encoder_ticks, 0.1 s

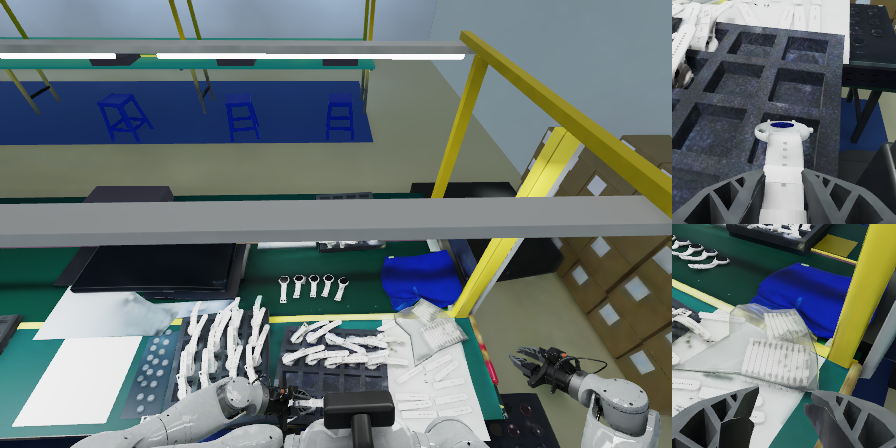R joints -146 -46 170 -101 33 26 78, 257 -511 273, 72 39 -57, 49 -87 3, 32. L joints 63 6 -16 -132 -36 -4 -29, 192 119 94, 7 -78 -62, -99 -10 1, 19. Camera -82 51 1178, 71 -3 -71, -3 -100 1
385,1528,3984,901,2427,2339,2937,32,2760,2118,1865,551,1633,1999,1721,19

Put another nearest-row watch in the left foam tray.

385,1528,3984,901,2427,2339,2937,32,2752,2164,1820,637,1589,1886,1604,0
